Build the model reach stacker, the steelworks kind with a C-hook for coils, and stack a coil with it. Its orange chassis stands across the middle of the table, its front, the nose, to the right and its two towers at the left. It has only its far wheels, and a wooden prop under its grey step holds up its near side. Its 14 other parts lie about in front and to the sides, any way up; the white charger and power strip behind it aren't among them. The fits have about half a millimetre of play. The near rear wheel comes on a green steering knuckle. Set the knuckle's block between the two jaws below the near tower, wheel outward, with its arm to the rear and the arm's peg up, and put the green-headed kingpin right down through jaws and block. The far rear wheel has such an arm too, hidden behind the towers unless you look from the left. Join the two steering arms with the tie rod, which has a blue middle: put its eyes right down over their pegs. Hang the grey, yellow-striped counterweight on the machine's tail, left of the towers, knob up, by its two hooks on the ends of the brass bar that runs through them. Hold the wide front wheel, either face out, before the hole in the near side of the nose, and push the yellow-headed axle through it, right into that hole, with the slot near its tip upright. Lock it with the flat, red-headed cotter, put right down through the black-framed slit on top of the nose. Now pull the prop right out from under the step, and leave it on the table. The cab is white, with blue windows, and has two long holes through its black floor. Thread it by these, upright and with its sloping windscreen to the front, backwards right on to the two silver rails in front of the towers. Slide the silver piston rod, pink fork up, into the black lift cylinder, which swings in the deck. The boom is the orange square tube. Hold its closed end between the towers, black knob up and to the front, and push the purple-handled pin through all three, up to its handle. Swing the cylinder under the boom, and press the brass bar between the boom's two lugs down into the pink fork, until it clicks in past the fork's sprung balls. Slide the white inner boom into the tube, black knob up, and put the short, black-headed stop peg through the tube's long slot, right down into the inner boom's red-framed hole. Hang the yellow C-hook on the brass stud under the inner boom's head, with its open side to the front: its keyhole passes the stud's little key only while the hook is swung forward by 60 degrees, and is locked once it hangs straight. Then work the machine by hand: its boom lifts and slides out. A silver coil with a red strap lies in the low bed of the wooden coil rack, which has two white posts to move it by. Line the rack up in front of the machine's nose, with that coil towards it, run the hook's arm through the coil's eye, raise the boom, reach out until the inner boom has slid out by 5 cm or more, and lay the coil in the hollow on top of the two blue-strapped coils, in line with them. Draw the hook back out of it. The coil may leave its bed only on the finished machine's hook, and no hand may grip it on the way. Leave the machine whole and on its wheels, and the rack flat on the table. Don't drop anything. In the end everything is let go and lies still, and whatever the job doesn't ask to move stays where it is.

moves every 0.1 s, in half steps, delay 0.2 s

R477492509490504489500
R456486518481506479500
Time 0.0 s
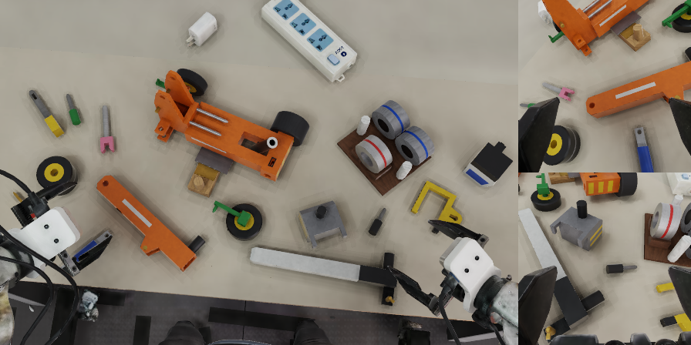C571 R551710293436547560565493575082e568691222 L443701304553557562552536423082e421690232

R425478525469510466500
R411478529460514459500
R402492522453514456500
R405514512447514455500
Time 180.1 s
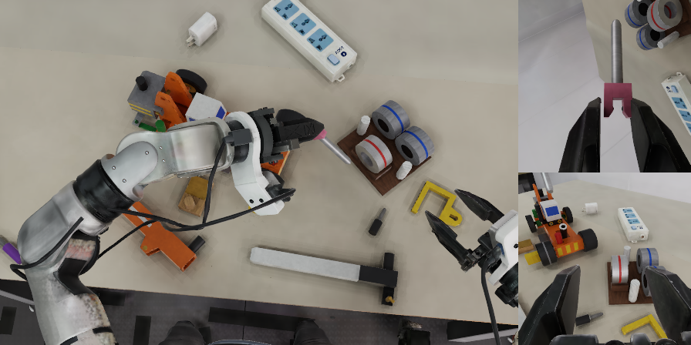C571 R558694304439521577579501562047e568693228 L517678321578552536439576522019e444666285

L503548493533508564490e546490514
L502540498535506562490
L492530513537502561490
L487528522537500561490
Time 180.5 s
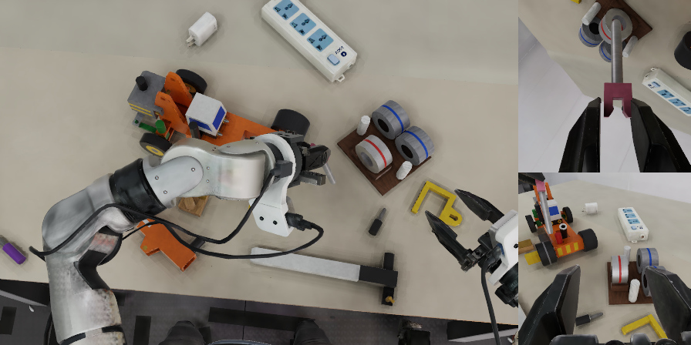C571 R558694304439521577579501562047e568693228 L518687318556571542418541540019e451663288

L479518537539494559490
L472514546540490557490
L465506553540486551490
L467500553536488543490
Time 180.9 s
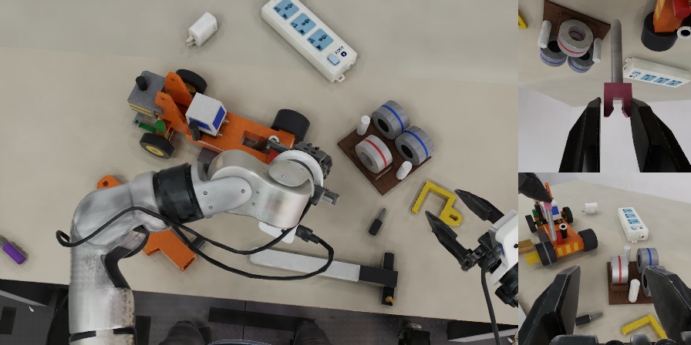C571 R558694304439521577579501562047e568693228 L517693320530576557412499548019e460660289

L469502549531488534490
L470506545526488529490
L478506531516492516490
L485506520509494507490
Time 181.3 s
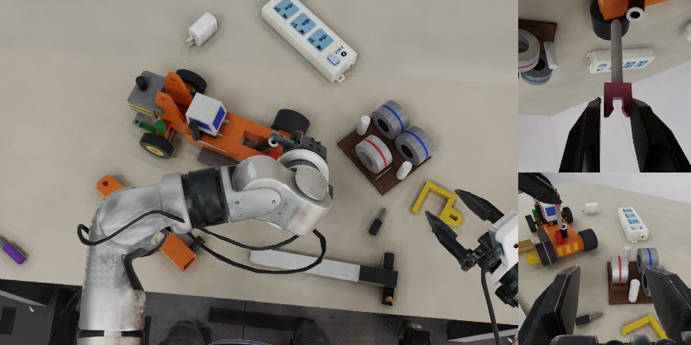C571 R558694304439521577579501562047e568693228 L512695328509568573415467541019e465659289

L490502512
L495498509
L497494508
L497494508
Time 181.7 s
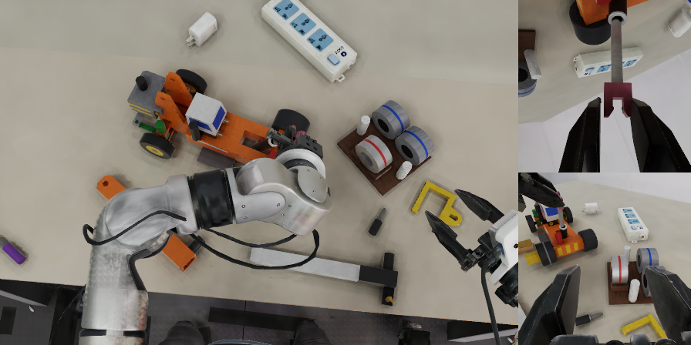C571 R558694304439521577579501562047e568693228 L510697330504565576416460538019e466660289

L497494507
L497494507
L499494506
L499494506
L501494504
L502496500
hold
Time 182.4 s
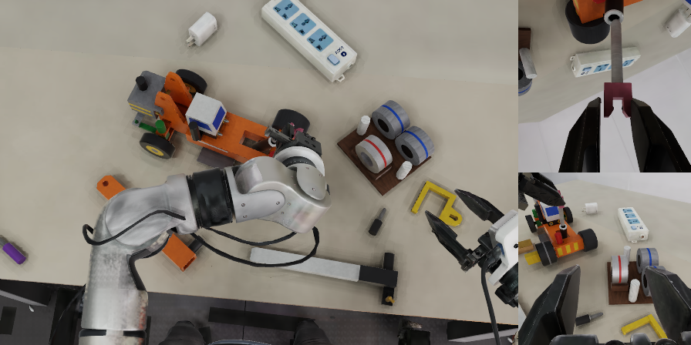C571 R558694304439521577579501562047e568693228 L510697331503564576416461536019e466660289

hold
L502504500503500504490
L504508499503500508490
L500512500503498508490
L494514503
